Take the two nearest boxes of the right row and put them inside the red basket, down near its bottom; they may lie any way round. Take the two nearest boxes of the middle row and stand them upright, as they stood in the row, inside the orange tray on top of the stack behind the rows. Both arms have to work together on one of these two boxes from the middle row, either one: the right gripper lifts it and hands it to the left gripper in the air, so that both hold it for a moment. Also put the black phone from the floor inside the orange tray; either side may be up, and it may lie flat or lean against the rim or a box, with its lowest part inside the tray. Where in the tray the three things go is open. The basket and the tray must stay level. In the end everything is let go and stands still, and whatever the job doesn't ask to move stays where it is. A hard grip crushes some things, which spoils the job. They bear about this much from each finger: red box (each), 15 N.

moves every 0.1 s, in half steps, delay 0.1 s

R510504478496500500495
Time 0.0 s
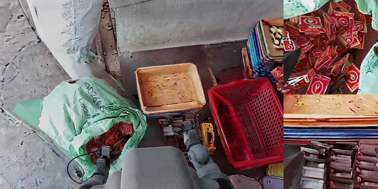C565 R555824364485561578598499520102e599764220 L450821330507558581600501491101e433747184

R523508456492500498495
R541514427486498496489
R549516409482498497491e553432452
R557520395479498496487e558418452
R557522392481498495491
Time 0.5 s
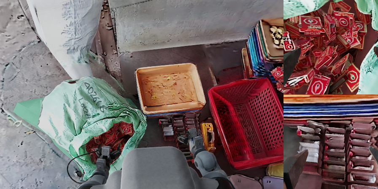C565 R563828348485569570598500521090e606754212 L450821330507558581600501491101e433747184

R556528390480498493488
R556532390478498494491
R556536393479496496489e549414481
R558540397479496496493e549414489
R555548400480496493492
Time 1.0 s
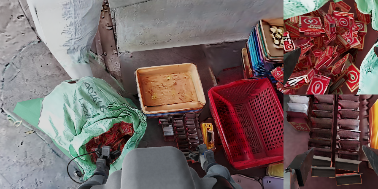C565 R577836321486581556597501524073e616734202 L450821330507558581600501491101e433747184

R550550408481496495495
R537542432485498495500
R529532455491498496500
R513516479e519486512
R508506490e516490511
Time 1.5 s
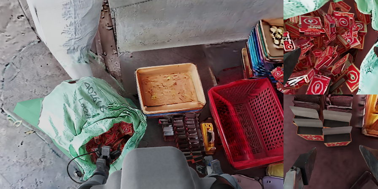C565 R585845304487588546597501526067e621724201 L450821330507558581600501491101e433747184

R499502498
hold
hold
hold
hold
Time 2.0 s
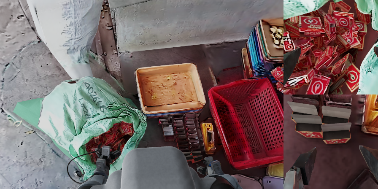C565 R586846303487588545596501526067e622724203 L450821330507558581600501491101e433747184

R501518506505494501500
R502534511511486503500
R503550512508488502500
R498554517508490502500
R495546524505494501500
R495542519
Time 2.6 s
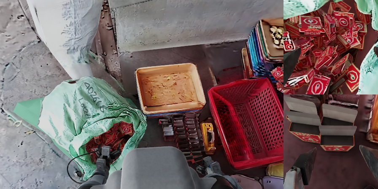C565 R586855307481584551594500535067e623729207 L450821330507558581600501491101e433747184

R492534521
R491530517
R494520510500500500495
R498510504498500501495
R498504501498500501494
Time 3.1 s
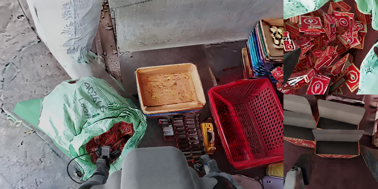C565 R585862311481584551594500535065e621736210 L450821330507558581600501491101e433747184

R498500501500500500494
R499500498500500500494
R500500500500500500494
R500500500500500500494
R500500500500500500495
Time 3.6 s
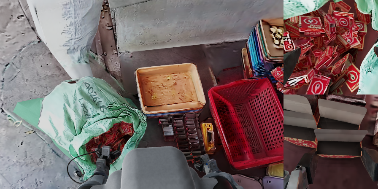C565 R584862311481584550593500535059e622736210 L450821330507558581600501491101e433747184

R504478495500500500495
R508456493500500500507
R510438494
R511432496
R513418499505502501500
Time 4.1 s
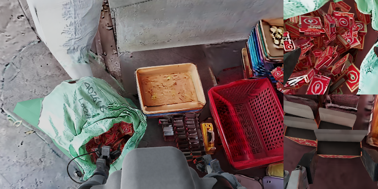C565 R586854310481584550594501535059e624729208 L450821330507558581600501491101e433747184

R516404504508506502500
R520390514514510504500
R523378524518510503500
R530376527518512503500
R532378530519514505500
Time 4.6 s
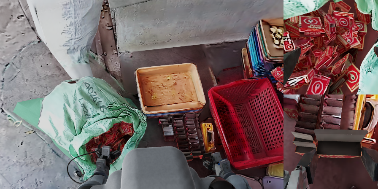C565 R592828313483578560596500528059e624713200 L450821330507558581600501491101e433747184

R546390543519514505500
R560404555518516503500
R578424570519516501500
R584442576516516500500
R595466583513516499500
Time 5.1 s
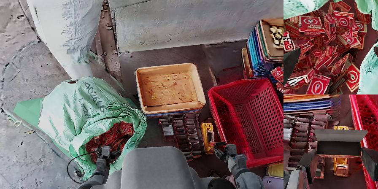C565 R606805325489567573599501514059e618707193 L450821330507558581600501491101e433747184

R597480587513514499500e517562532
R600496587512514500500e523566542
R600506587510514501500
R594526581503514501500
R591542576496516500500
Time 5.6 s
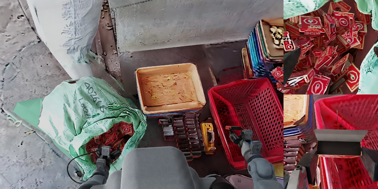C565 R630803347499560580600501501059e624721204 L450821330507558581600501491101e433747184

R579566567489516502500
R570584561485516502500
R553606543476516503500
R538614533472514503500e517548592
R528618528473512505500e509550594
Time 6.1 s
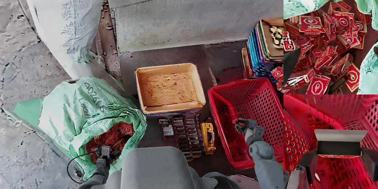C565 R647824361509572569599501486059e633732226 L450821330507558581600501491101e433747184

R528618528473514505500
R524604521478510502500
R515588521487508501500
R507578512492504502500e489530553
R503566510e492520542
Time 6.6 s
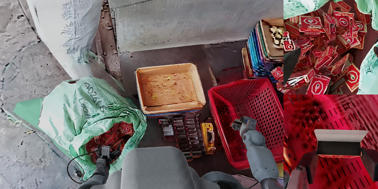C565 R652850365512584553597500478059e631744245 L450821330507558581600501491101e433747184

R506550506
R505542504
R499526503500500500514
R501510502500500500513
R499502503500500500510
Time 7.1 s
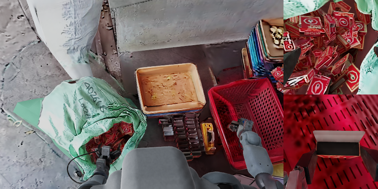C565 R653861366512584552597500478065e629749251 L450821330507558581600501491101e433747184

hold
Re505494504
Re506494503
hold
hold
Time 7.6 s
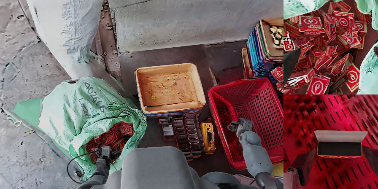C565 R653861366511584552597501478072e630748251 L450821330507558581600501491101e433747184

hold
R498478489
R496456477
R489432465
R480420458503498501500
R468406458509494499500
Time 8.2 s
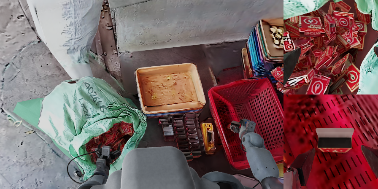C565 R653851361512584553597500477072e634740244 L450821330507558581600501491101e433747184

R458398460515492498500e532400437
R448394459517488497500e522404431
R440396457517486497500
R426412446515488498500
R414426437512488500500
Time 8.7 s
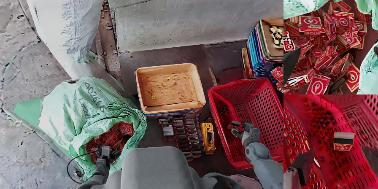C565 R643825352510575565599500484072e638720226 L450821330507558581600501491101e433747184

R400450429505488501500
R395466427500488500500
R390486423497488502500
R390494423495488503500
R392508422492488502500e473482458
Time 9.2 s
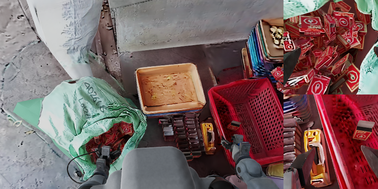C565 R622815336505573568600499494072e631711209 L450821330507558581600501491101e433747184

R389518421492488502500e474488464
R390530423491490505500
R390538423491490505500
R397550424490488503500
R398560425490490503500
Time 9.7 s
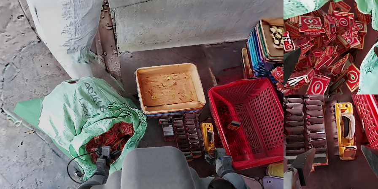C565 R594822316498578563600499505072e626710202 L450821330507558581600501491101e433747184

R405566433490490503500
R408570434490490503500
R429570451492492502500e474558492
R443572466494496501500e470562492
R470560492
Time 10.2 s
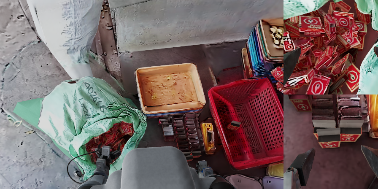C565 R574838301492582557599500514072e623719202 L450821330507558581600501491101e433747184

R485552506
R496528509
R498510501
R495502496
R496502498
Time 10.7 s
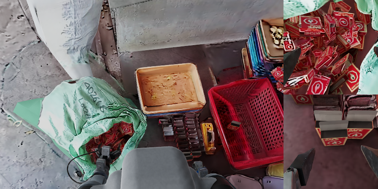C565 R571846302492582557599500514072e620728202 L450821330507558581600501491101e433747184

R496502498
R496502498
R498502497
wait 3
R495520512
R494538525
R496546533
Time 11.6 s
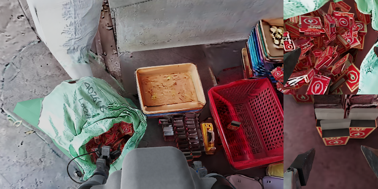C565 R570848302492582556599500514072e619729203 L450821330507558581600501491101e433747184

R499544533
R498540529
R497536527
R497530523
R499526522
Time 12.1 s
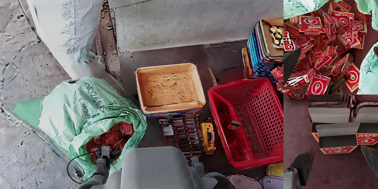C565 R569859310492582556599500514072e615741207 L450821330507558581600501491101e433747184

R501516513500500500495
R501508506500500500495
R501504502500500500494
R501502502500500500494
R501500502500500500494
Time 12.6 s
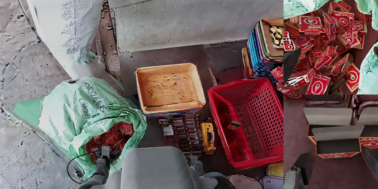C565 R569862312492582556599500514066e614744209 L450821330507558581600501491101e433747184

R499498503500500500494
R498500501500500500494
R501500502500500500494
R500498500500500500494
R501498502500500500494
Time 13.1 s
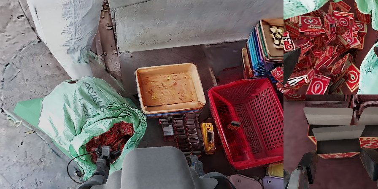C565 R569862312492582556599500514058e614744209 L450821330507558581600501491101e433746184

R500500500500500500495
R497476495500500500495 L518492503501508502490
R497454490500500500507 L538484505502516503490
R494434490 L564472511504528507477
R494426490 L580466513505534509482e442504527
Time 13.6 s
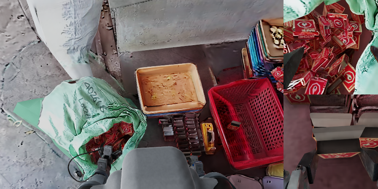C565 R568857311492582556599501514058e616741208 L455819330512558581599504483091e430747185

R486408499505492501500 L586466517507534508474
R480396509508486502500 L591468516506536506483
R466390534514480504500 L592472515506536506478
R453392553516476507500 L590474519507534508486
R440408575517474506500 L592478515504532507483
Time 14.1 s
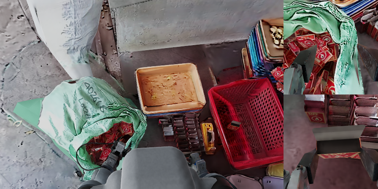C565 R564836312486579559598501522058e623729207 L474813333530556577589511457060e418749193

R431426587517474506500 L593478517506532506489
R423438598517474506500 L593482517507532508488
R421444602517476506500 L591488516507532508492
R422450599517480506500 L592492515504530507492
R427458594514482504500 L591496516504530507495
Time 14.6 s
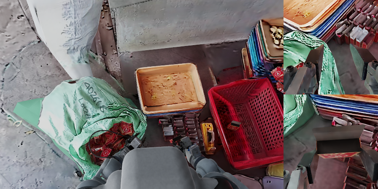C565 R544816336466568564589502546058e628737221 L500809337549556567570520432038e413760211

R447472571508490502500 L591498516505528504500
R462478555 L588502516504526507500
R480492526e503516540 L572502511503522505500
R493496511e519492533 L555500511504516502500e527526542
L527504507501508502500e521516516
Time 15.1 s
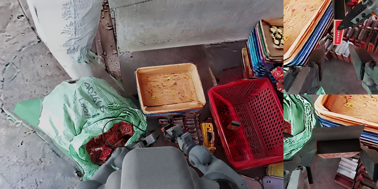C565 R534811349461564566586501551058e625749233 L519809340559557557553525419035e415770228

L513500502
hold
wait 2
L514514512
L528526523
L532532527
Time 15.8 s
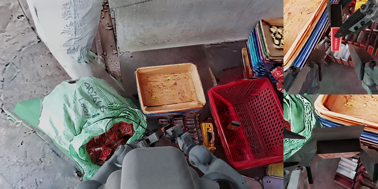C565 R534811349461565565586501551058e626748235 L524811342561557555550526417035e419773232

L532530527
L527526526
L522522522e535514512
L513514513501500502495e527510503
L506508506500500500495
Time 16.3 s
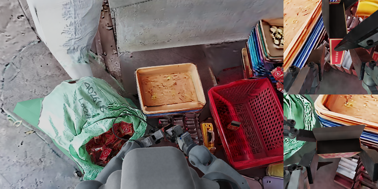C565 R534811349461565565586501551058e626748235 L532817348561557555550526417034e427777237

L499504503500500500494
L499500503500500500494
L499498503500500500494
L499498503500500500494
L499500503500500500494
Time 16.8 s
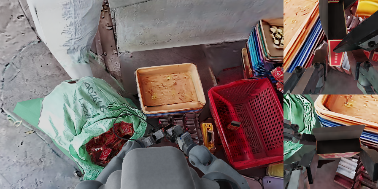C565 R534811349461565565586501551058e626748235 L532818348561558555550526417026e428777237

L499500503500500500494
L498500501500500500494
L500500500500500500494
L500500500500500500494
L500500500500500500495
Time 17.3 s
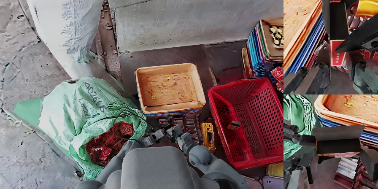C565 R534811349461565565586501551058e626748235 L532818348561558555550526417019e428777237

R502500499500500500514 L500500500500500500495
R502498499500500500512 L500500500500500500507
R510482485500500500509
R517468469e540442502
R528452453e557410499 L491486519
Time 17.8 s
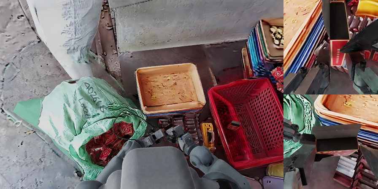C565 R535810348461565565586501551069e627746234 L532818348561558555550526417019e428777237

R536446442499500498500 L480474542500498500500
R552478435492510498500 L479464582498488497500
R564508432489516497500 L486460606493482492500
R577540429486520496500 L490472624492478491500
R582554431485522495500 L486486634492478491500
